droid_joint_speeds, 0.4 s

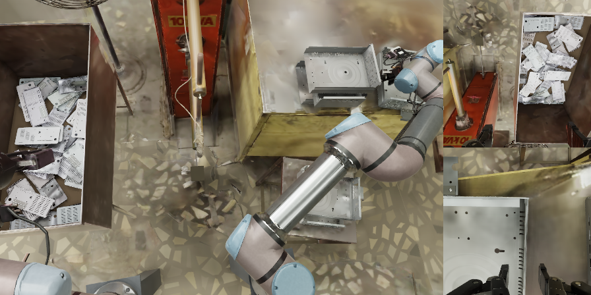R joints 35 -14 27 -111 -83 -38, 678 -913 60, 19 -6 -98, 27 96 -1, 39. L joints 71 -127 111 -102 -81 -15, 373 308 538, 48 0 -88, 1 100 1, 88. Camera 145 -9 1165, 29 -13 -95, -16 -98 9

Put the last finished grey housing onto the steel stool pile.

[0.00, 0.01, 0.01, -0.02, 0.00, 0.00, 0.55, 0.00, 0.00, 0.00, 0.00, 0.00, 0.00, 0.00]
